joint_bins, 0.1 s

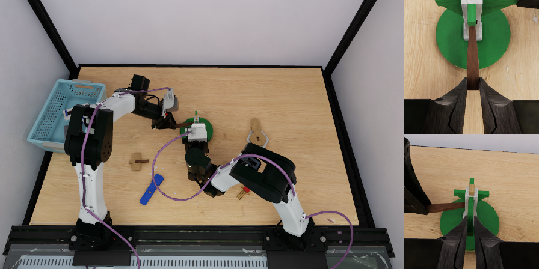R joints 60 121 50 67 58 1, 355 13 106, 100 3 -3, 3 -100 3, 7. L joints -11 124 85 -33 56 68, 410 98 59, 1 -84 -54, -100 -1 0, 15. Camera -152 0 963, 50 -1 -87, 0 -100 1

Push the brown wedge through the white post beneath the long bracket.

128 128 128 128 128 128 0 127 127 131 123 124 128 0
